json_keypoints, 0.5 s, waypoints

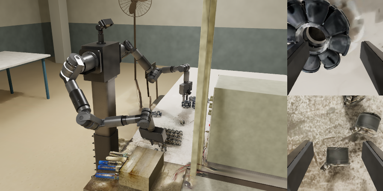R 542 -352 44, 6 43 -90, 99 -13 0, 43. L 566 458 54, 0 0 -100, -33 -94 -1, 47. Camera 940 -1680 874, -32 88 -34, 94 34 0
{"right": {"points": [535.0, -403.6, 151.9, 510.9, -347.6, 43.9, 573.5, -355.9, 44.0]}, "left": {"points": [565.1, 457.7, 173.8, 554.5, 426.9, 53.6, 576.7, 489.7, 54.1]}}

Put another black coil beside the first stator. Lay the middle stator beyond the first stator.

{"right": {"points": [534.5, -408.9, 134.0, 510.6, -352.8, 26.1, 572.7, -361.5, 26.0]}, "left": {"points": [564.8, 453.8, 163.0, 553.7, 423.7, 42.6, 575.9, 486.3, 43.3]}}
